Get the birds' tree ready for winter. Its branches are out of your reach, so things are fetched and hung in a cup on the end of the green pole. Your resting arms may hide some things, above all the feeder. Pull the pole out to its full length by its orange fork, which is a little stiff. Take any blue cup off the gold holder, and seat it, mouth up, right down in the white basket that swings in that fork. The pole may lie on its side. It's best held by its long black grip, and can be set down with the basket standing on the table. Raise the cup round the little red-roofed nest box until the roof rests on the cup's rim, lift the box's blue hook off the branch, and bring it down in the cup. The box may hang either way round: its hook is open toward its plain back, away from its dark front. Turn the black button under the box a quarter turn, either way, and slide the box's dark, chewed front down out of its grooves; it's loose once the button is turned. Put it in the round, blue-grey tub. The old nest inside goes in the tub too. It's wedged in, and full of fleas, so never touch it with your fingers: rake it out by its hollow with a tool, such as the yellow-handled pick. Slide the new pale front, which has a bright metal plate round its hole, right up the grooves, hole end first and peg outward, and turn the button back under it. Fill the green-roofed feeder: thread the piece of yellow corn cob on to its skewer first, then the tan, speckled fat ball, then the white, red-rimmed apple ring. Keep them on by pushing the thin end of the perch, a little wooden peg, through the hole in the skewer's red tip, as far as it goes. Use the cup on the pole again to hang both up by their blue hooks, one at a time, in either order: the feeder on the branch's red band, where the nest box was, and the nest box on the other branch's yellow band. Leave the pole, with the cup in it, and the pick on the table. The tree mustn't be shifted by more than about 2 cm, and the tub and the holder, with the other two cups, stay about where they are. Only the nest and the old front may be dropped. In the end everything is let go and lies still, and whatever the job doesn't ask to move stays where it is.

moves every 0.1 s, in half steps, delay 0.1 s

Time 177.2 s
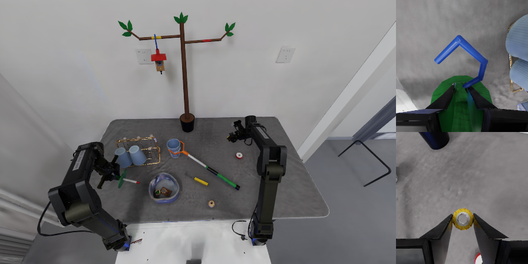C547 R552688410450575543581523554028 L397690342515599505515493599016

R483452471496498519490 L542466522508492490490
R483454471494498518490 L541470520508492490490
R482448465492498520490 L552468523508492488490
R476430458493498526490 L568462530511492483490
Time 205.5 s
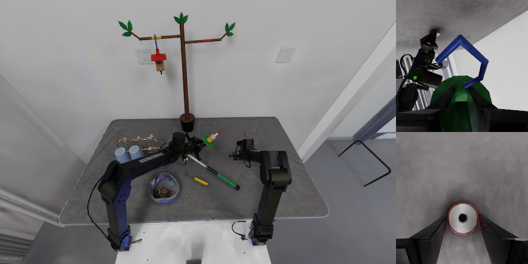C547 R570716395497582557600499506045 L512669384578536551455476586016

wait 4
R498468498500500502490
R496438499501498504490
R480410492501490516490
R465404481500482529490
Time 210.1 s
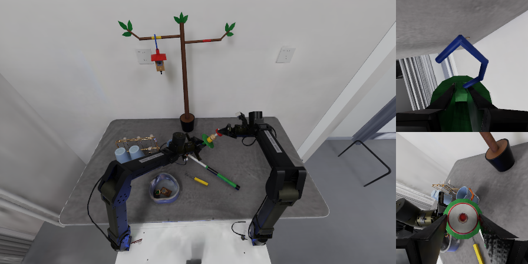C547 R530649386416541535554570547045 L512669384579536550456476586016

R488512501
R488512501
R490512500
R495508503
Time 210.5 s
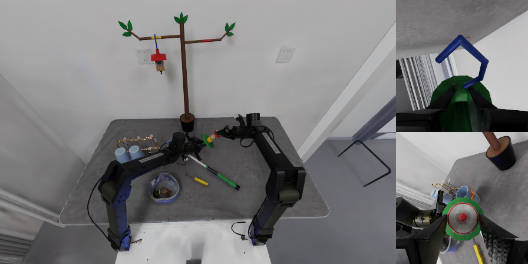C547 R527651385416541535554570547045 L512669383579536550456476586016

R498504502
hold
hold
R501502504
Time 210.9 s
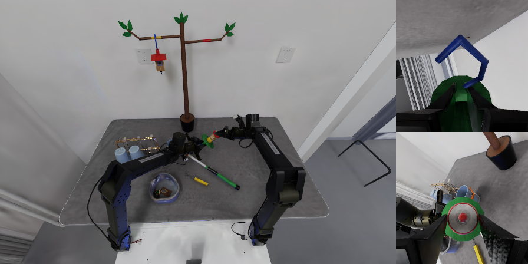C547 R527651385416541536554570547045 L512669383579536550456476586016

hold
hold
hold
hold
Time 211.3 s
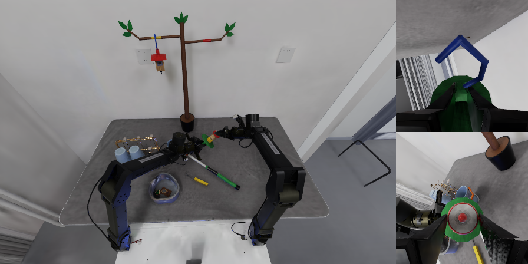C547 R527652385416541536554570547045 L512669384579536550456476586016

R500500500500502500523
R500500500500500500523
R500502500500500500520
hold
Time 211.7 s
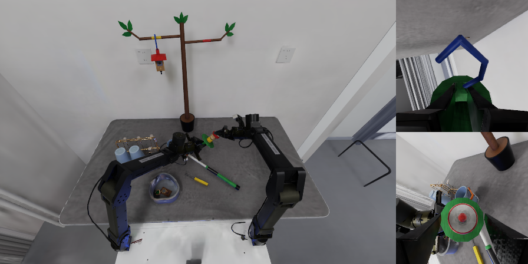C547 R527652385417541537555570546065 L512669384579536550456476586016

hold
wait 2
R524488489
R551476479
R570470474502500498500
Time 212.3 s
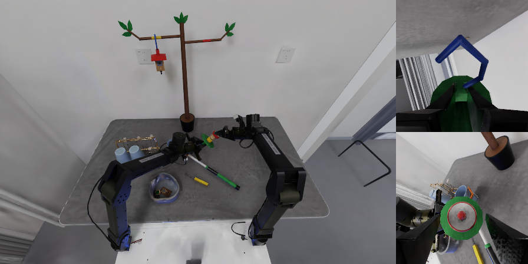C547 R529651385417541537555570546066 L512669384579536550456476586016

R570472474
R541486481
R532514505503500495495
R533536528506504490495
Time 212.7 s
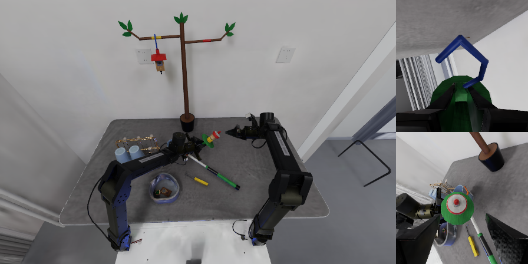C547 R541647382418542538557568547066 L512669384579536550456476586016

R544546542509506486500
R547548545511508483495
R547548545513506485495
R547546545513506485500
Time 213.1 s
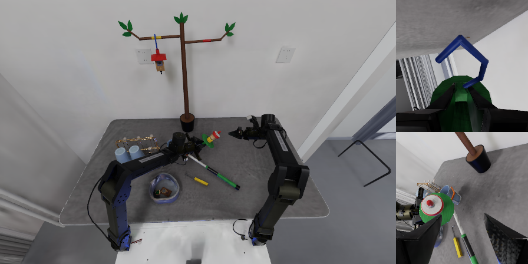C547 R548656389423547543563561547060 L512669384579536550456476586016

R531530528508504490500
R529530529508506490495
R536536535510506488495
R549550545509508484500
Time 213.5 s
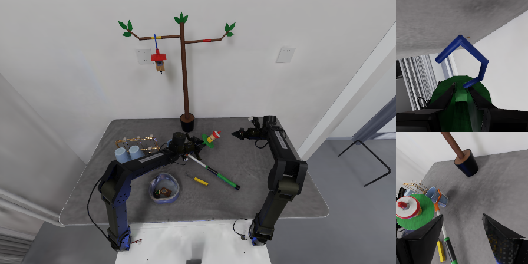C547 R554662395427549548569554549056 L512669384579536550456476586016

R533534528506506489500
R529528530508504490495
R535532537510504490495
R547548545509508486500
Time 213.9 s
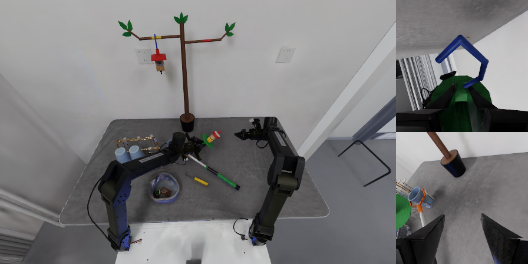C547 R560669400432552552573547549053 L512669384579536550456476586016

R533530530508506488500
R532526532510506490495
R537534537510506488495
R549548547509508486500
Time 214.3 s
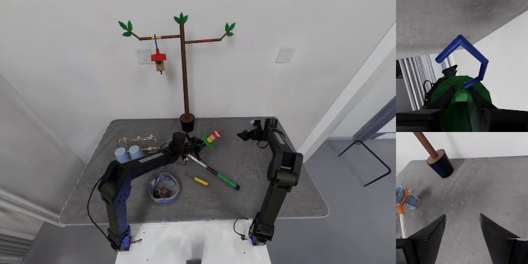C547 R567677408439554558579539548047 L512669384579536550456476586016

R551548546511508483495
R550544549513508485500
R548544549511508485500
R550546549511508483500
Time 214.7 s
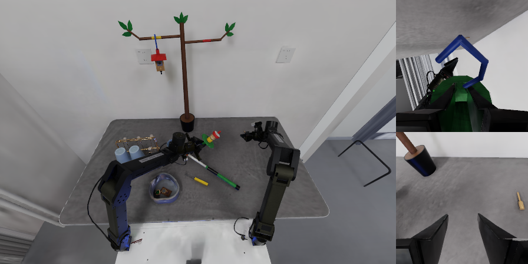C547 R576687416446556564584529546042 L512669384579536550456476586016

R549546547511508483500
R549546547511508483500
R550544549511508485500
R550544549511508485500
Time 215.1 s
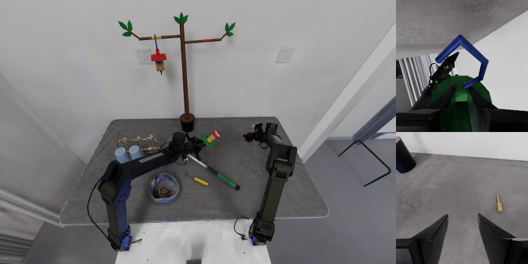C547 R584696424455556569588518543042 L512669384579536550456476586016

R547542545511508485500
R533528530508506490500
R526524525507504492500
R526520525507504492500
